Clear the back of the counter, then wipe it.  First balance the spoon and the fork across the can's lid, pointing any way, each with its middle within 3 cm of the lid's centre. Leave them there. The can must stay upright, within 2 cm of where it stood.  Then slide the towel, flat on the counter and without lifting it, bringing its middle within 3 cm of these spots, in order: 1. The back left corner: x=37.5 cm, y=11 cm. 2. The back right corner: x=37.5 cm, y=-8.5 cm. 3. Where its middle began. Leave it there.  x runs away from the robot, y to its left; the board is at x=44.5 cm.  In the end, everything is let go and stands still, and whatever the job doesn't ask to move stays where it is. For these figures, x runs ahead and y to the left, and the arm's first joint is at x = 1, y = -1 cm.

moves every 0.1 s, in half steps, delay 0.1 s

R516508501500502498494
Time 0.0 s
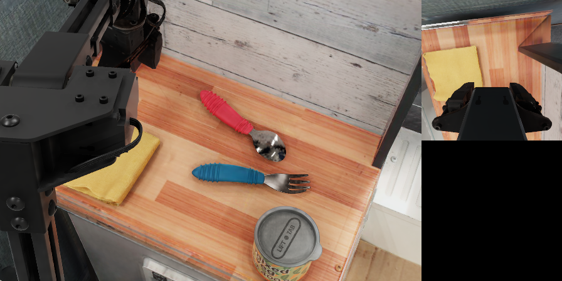C557 R473637354494600502446499416050

R534516498498502496494
R560522497498510496491
R586528500498516494494
R602532497496520492500
R608536495496522492500
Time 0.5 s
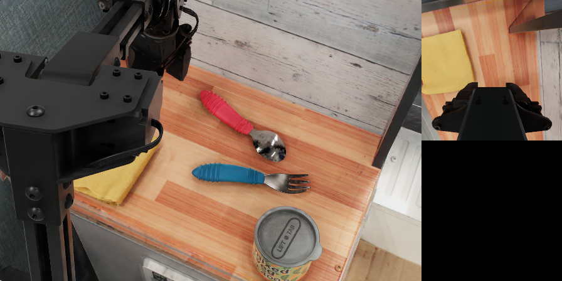C557 R484641353496600500439498421039

R590536496498518494500
R574534496498514496500
R542532492498506498500
R517534489496500498500
R504520492
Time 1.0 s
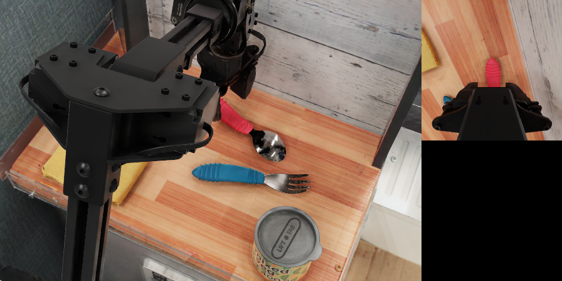C557 R501648353499600500429499430039

R502510494
R504504496
R502504498
R504504498
R502504496
R502504496
R502504496
R502504498
R502504498
R502504496
R504504496
R502504498
R502510500
R502516500498496498500
R500526496
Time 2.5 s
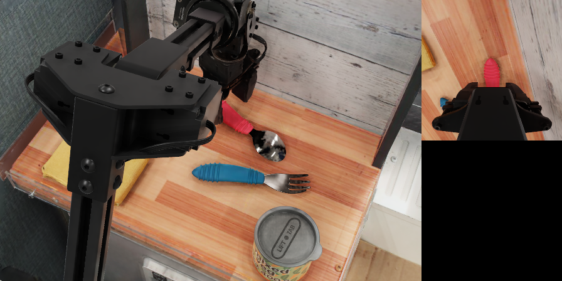C557 R501650353500600499429499430039

R498532494498498502500
R500530494
R500526496
R500516496500498500494
R500508496500498500494
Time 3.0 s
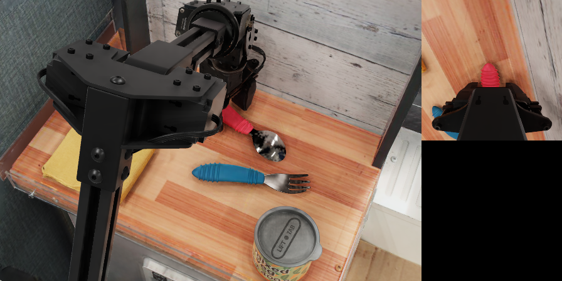C557 R501655354500600499429500430038

R502506496500498500488
R502506494498498500488
R500506494498498500488
R500504496500498500488
R500506496500496500488
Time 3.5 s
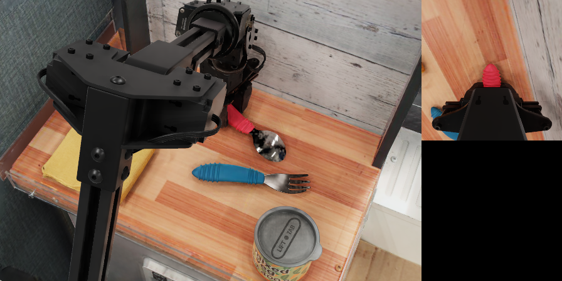C557 R501655354500600500429500430023

R502506496500498500494
R502506496498498500494
R500506496498498500494
R502506494500498500504
R502506494
R500506494
R500506496
R502504496
R502506494
R500506494
R500506494
R500506496
R502504496
R500506496
R500506496
R502506494
R504480500
R504454506502498500500
R505450476500486502500
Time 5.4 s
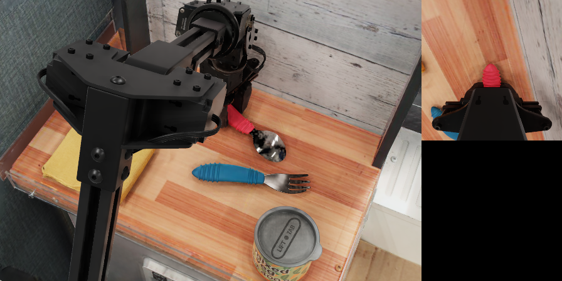C557 R501655354500600498429499429022

R507448446500472502500
R514448417504456500500
R515458391502446500500
R518454381502444500500
R518452379502442500500
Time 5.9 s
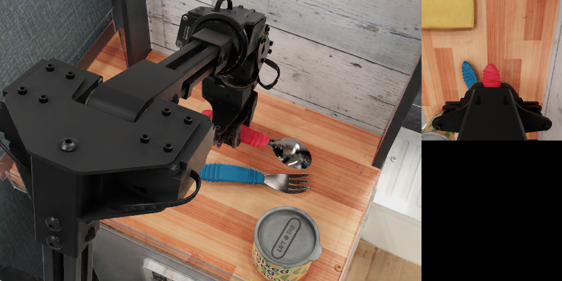C557 R503643337499600499460499408022

R515458389502448500500
R513464398502454500500
R508476418502464502500
R505486436500472502500
R504510464498486502500
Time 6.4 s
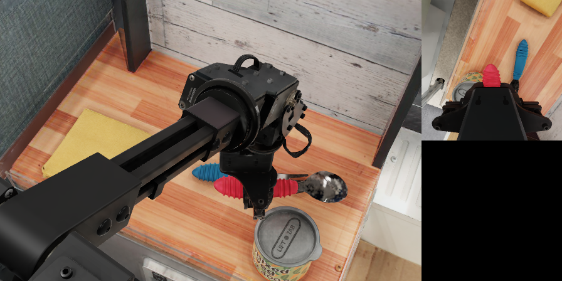C557 R507634315499600502503502400022

R501526482
R498522490
R498512492
R500506494
R500506494
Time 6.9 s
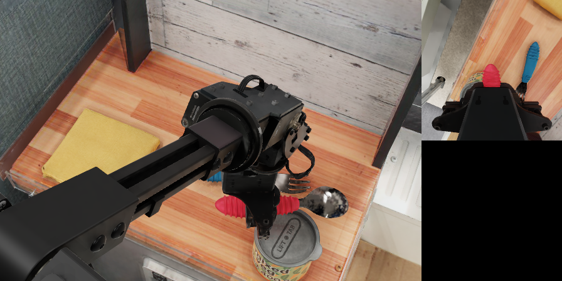C557 R507636312498600501505501400022

R498506494
R498506494
R500504494
R498504494
R498504494
R498506494
R500504494
R500504494
R500504496
R500510496498496502500
R502514496
R502518494498494500500
R504518492500494498500
R504518490498494498500
R502518490498494500500
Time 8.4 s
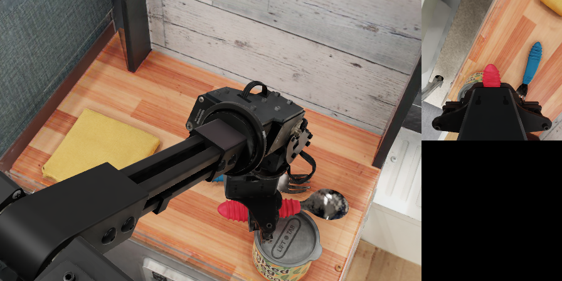C557 R508638312498600501508501400022

R500514492
R500508494
R500506494498498500514
R498506494498498500509
R500504494500498500505
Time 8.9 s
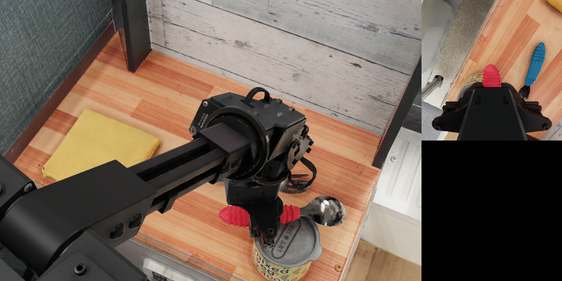C557 R508640311498600500509501400029

R500504494
R500504494
R498506494
R498504494
R498502496
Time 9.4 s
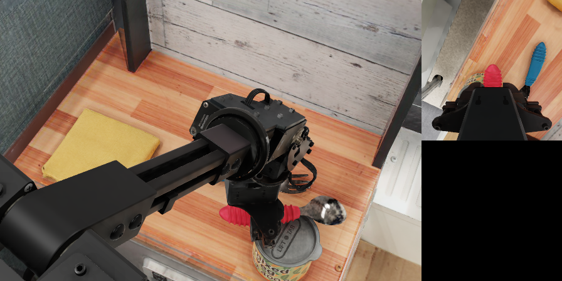C557 R508640311498600501509501400031

R500502496
R500502496
R498502496
R498502496
R500504496
R498502496
R498502496
R500502496
R500502496
hold
R498504496
R502496500500498498500
R506486504504500496500
R504472504502498496500
R502464504498496498500
R495442518498502500507
R492426534500506498507
R485452567502520494500
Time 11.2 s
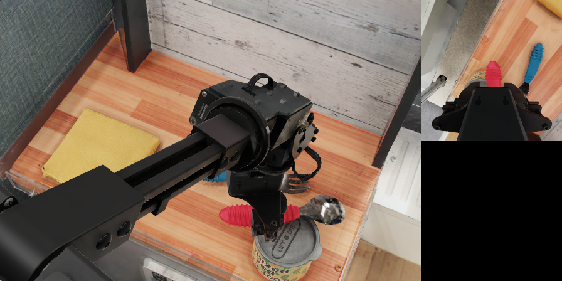C557 R508633312497600498508499400036

R476488593500532494500
R476538583498522498500
R481574565500510498500
R489588527498506500500
R490590500494500502500
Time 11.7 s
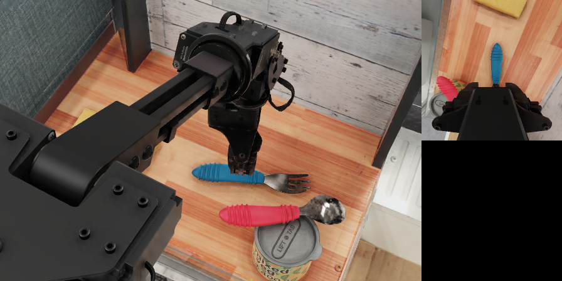C557 R505637329500600501488501401038

R494566490494500502500
R496544490
R498520496
R498508496
R498504496
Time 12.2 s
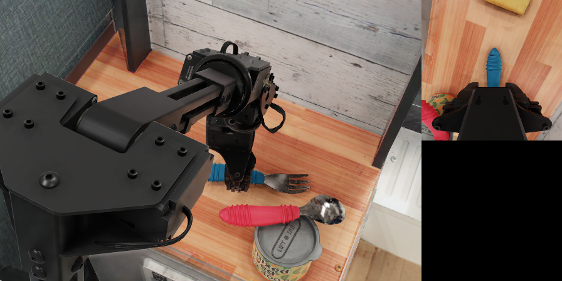C557 R504648330500600500488500401038

R500504498
hold
R498512498
R494524498
R492528498
R492528500
R492518500498500500494
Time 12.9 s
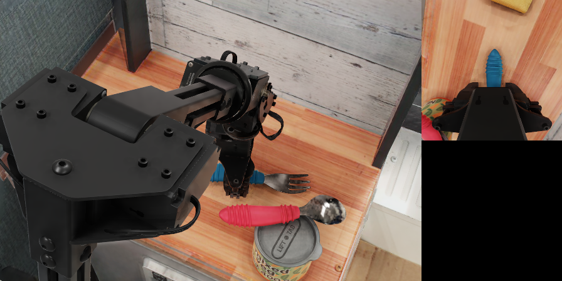C557 R504651330500600501488501401038

R494508498498500502494
R496502498500500500488
R496502498500500500488
R498502498500500500488
R496502498498500500488
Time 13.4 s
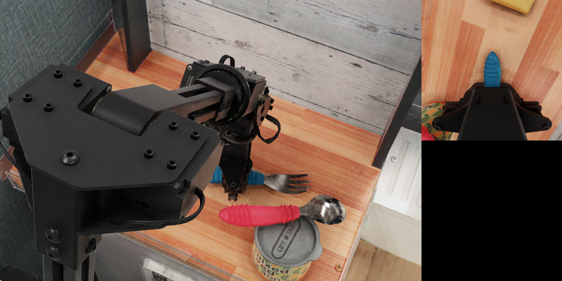C557 R503653330500600500488500401023

R498502498500500500488
R498502498500500500489
R498500500500500500494
R498500498500500500494
R498502498500500500494
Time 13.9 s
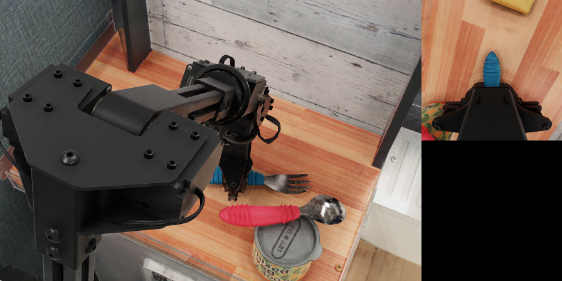C557 R503653330500600500488500401021

R498502498498500500504
hold
hold
R496502498
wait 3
R500478504502500500500
R504458510
R504426508
R502402504
R514388491508498496500
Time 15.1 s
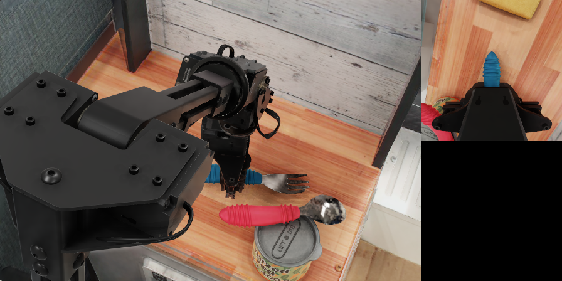C557 R502646328498600496488496401021

R523390473506498494500
R531426433505494488500
R539458406505488484500
R539484390503488484500
R537498396503490486500
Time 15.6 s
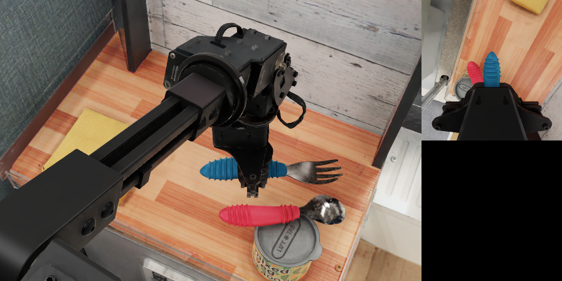C557 R507628316505600500496500400021

R526524423500494492500
R517546447498498496500
R509542474
R505532488
R504516496
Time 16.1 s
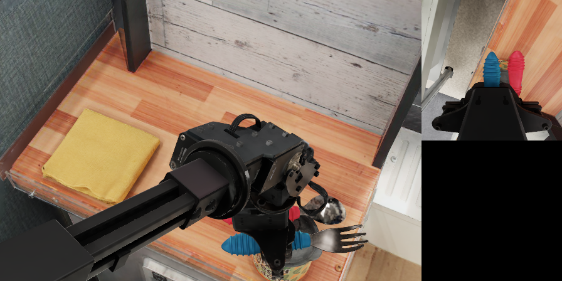C557 R512635302511599500500500400021

R504504496
R504500498
hold
R504498498
R504500498
R506500498
R504500498
R504498500
R504498498
R504498498
R504500498
R504500498
R504506500500502500500
R500514500
R502518500500502498500
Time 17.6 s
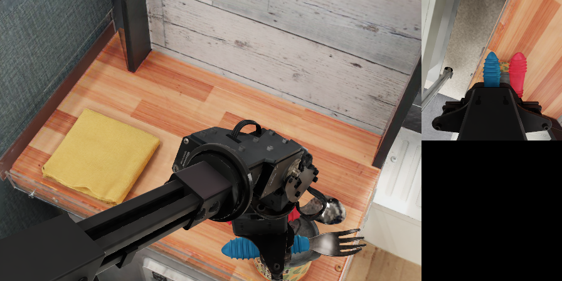C557 R512637302510599500500500400021

R506516498502502498500
R506510498
R504504498
R502500498500502500514
R502500498500502500507
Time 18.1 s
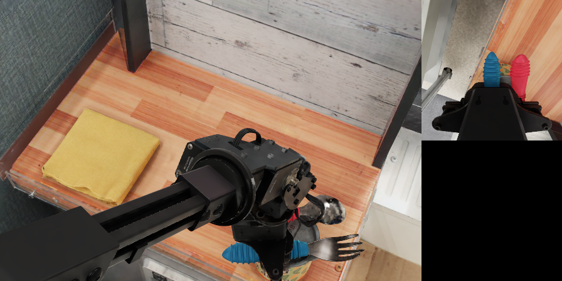C557 R512640302511599500500500400023

hold
hold
hold
hold
hold
hold
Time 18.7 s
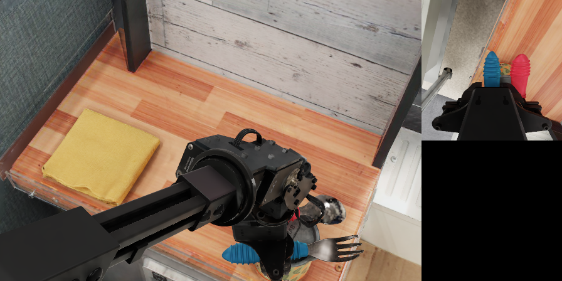C557 R512640302511599500499500400028

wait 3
R504492504502500498500
R510484506504500496500
R504472508
R496464506500502500500
R479454519502518502521
R468448535506536500521
R445476553504560502513
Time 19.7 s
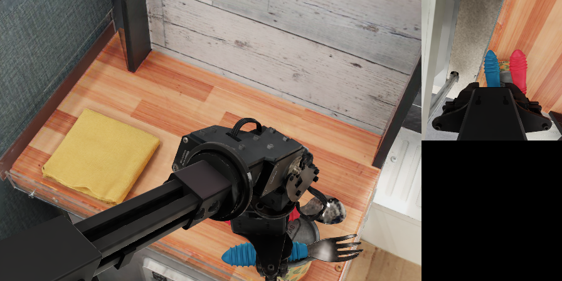C557 R510635302509600498486499401042

R425504567502580504500
R416516574504580506500
R416516574504580504500
R416512574506582502500
R414512574506582504500
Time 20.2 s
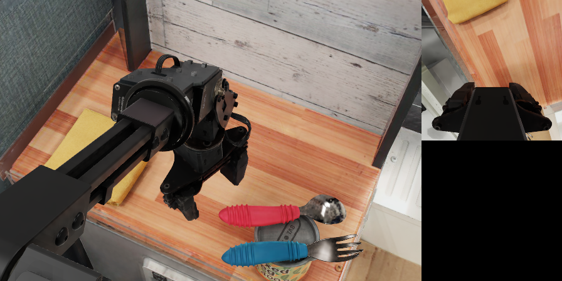C557 R493635317506600495420502440049

R414514574506582504500
R416514574504582502500
R416514572506584504500
R414516572506584504500
R433532555504562502500
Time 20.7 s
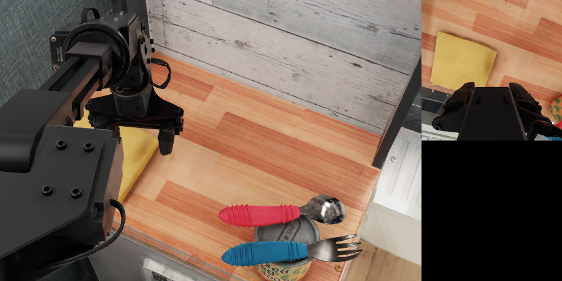C557 R475639335501600497402501520049

R450548540504536502500
R473548511498516502500
R488538495
R494518496
R494506498
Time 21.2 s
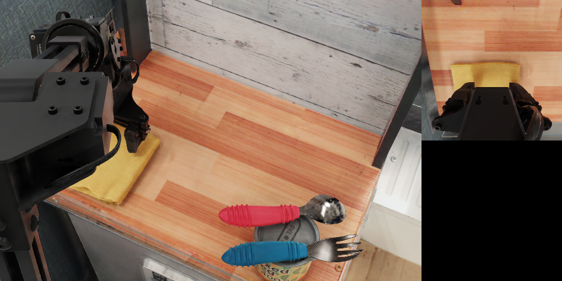C557 R467648342500600500410500543049

R494500500
R494500500
R494500498
R494500498
R494500500
R496500500
R494500500
R494500500
R496500500
R496500500
R494500500
R494512500498500500500
R494524498
R504528506
R513524517502498498500
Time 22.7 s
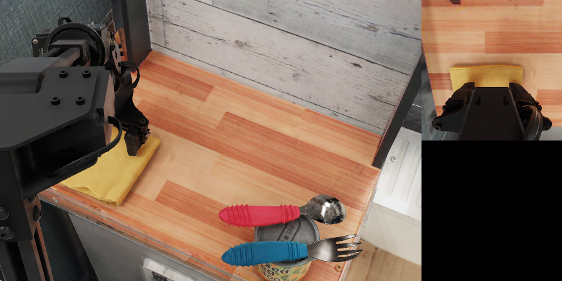C557 R467651342500600499410500544049

R532512536
R546506550
R557508559
R565510559496502502500
R565510559496504502500
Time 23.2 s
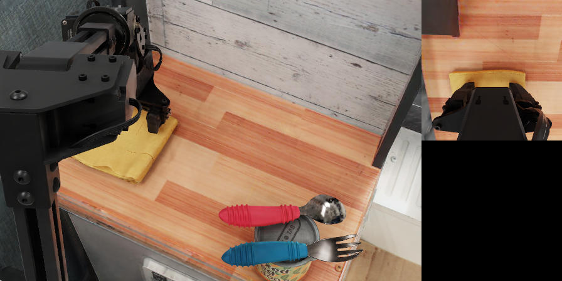C557 R474652352500600501410499543049

R565508561
R562510537
R561508513
R573502481
R580500460500502500500
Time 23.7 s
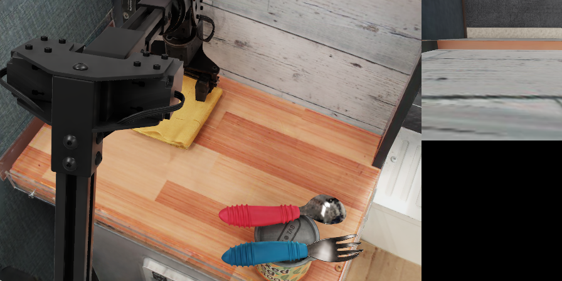C557 R488652362500600502410500543049

R586498454
R586498452
R584498456
R582498456
R584496458
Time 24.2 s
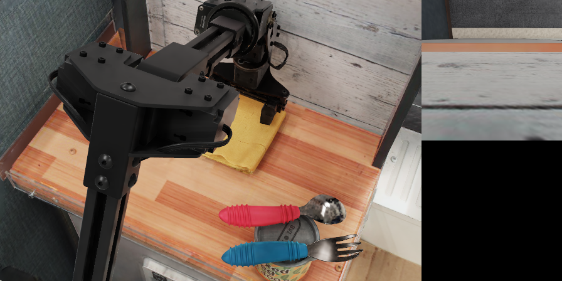C557 R509652353501600501410500543049

R586494460
R580500458
R574508455498502502500
R556510465
R539508476
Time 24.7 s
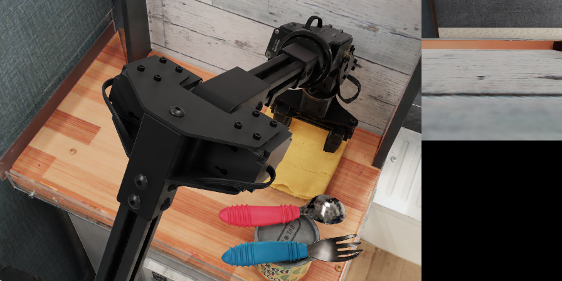C557 R526652343501600502410500544049

R517508485
R504508490
R502508492
R502506494
R500506494
R500506494
R502506492
R500506494
R500506494
R502506494
R502506492
R502506492
R500506494
R480502497
R462498500498500504500
R438494503
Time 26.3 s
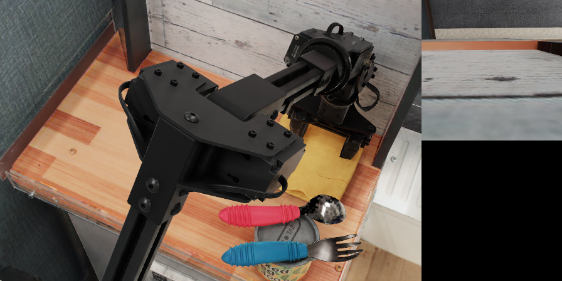C557 R529652341501600502411500545049

R418498498500500500500
R406498506
R402498505498492498500
R404498501498494498500
R404500501
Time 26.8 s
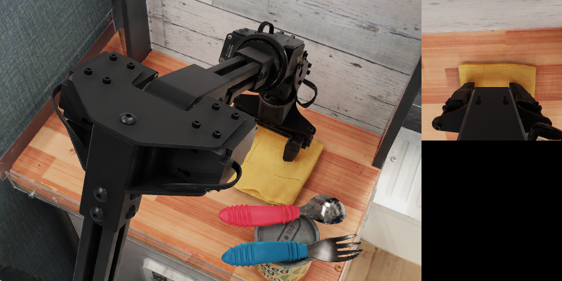C557 R511652342500600502412499547049

R404500501498494500500
R404500501500494500500
R404500503
R404500501500494500500
R404500501498494500500
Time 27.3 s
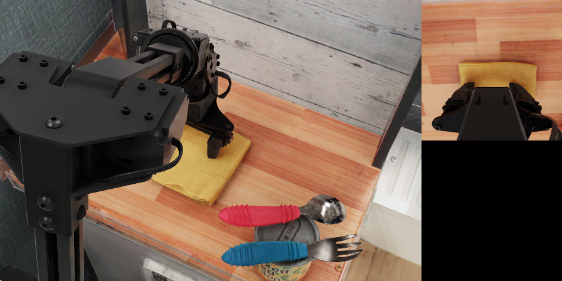C557 R488652343500600502412499547049

R404498499500494500500
R408502502500494498500
R414504502498494498500
R436504503498494500500
R456504504
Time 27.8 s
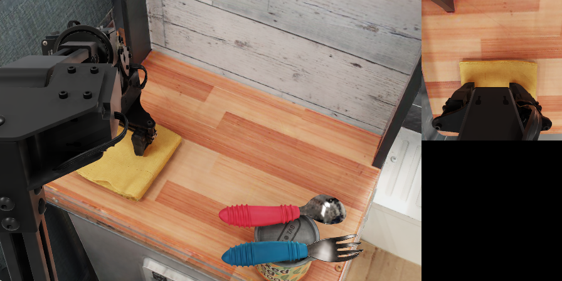C557 R468652344500600502411499546049

R478506501
R490506498
R492506496
R494506498
R494506498
R494504498
R494504498
R494506498
R494506498
R494504498
R494504498
R494504500
R494506498
R494486500498498498500
R496468502500498498500
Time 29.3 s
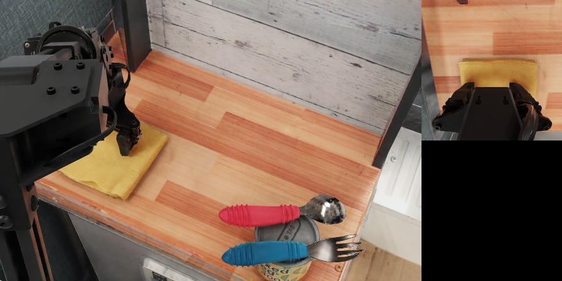C557 R464652344500600501411499545049

R492442498
R492418498
R488410497504498502500
R486418491
R488444491
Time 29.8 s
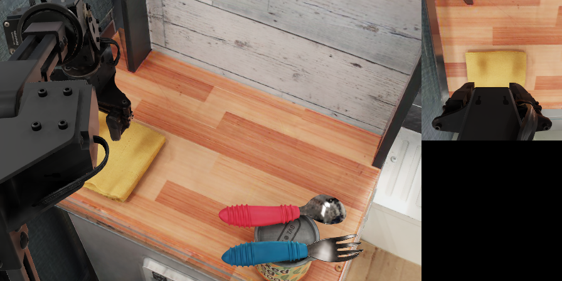C557 R463640341501600499410501544049

R490460496504500502500
R494478498
R496488500
R496492502
R496492502
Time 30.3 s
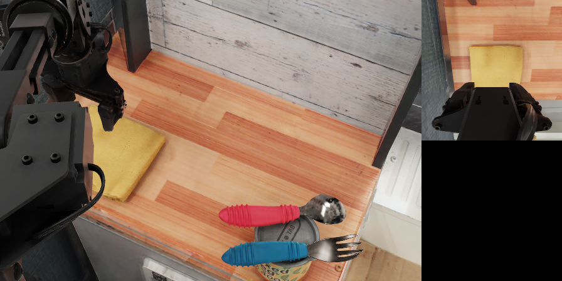C557 R463634340500600500410500544049

R496492500
R496492502
R494492502
R496492502
R496492500
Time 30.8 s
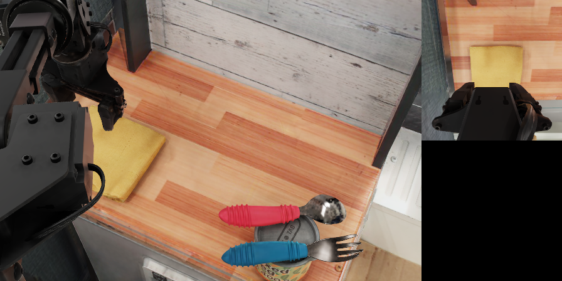C557 R463634340500600500410500544049

R496492500
R496492502
R496492500
R496492500
R496492502
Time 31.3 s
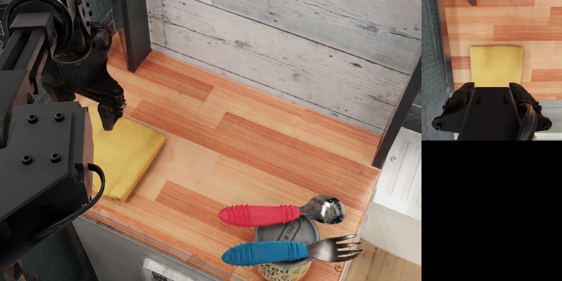C557 R463634340500600500410500544049

R496492502
R496492500
R496492500
R496492502
R496492500
R496492500
R496492502
R496492502
R496492500
done
